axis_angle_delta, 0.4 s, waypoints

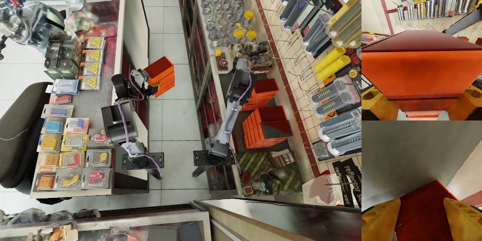R 373 -429 -18, -38 -51 -77, 12 -86 50, 77. L 375 106 170, 55 -83 -11, -83 -56 0, 63. Camera -157 24 994, 35 -4 -94, -5 -100 3

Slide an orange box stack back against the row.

right position: -4.0 -0.8 1.5; rotation: -0.48 0.73 -0.49 4.4; gripper: 7.6
left position: -0.7 5.0 5.0; rotation: 0.21 -0.87 0.45 10.8; gripper: 2.1
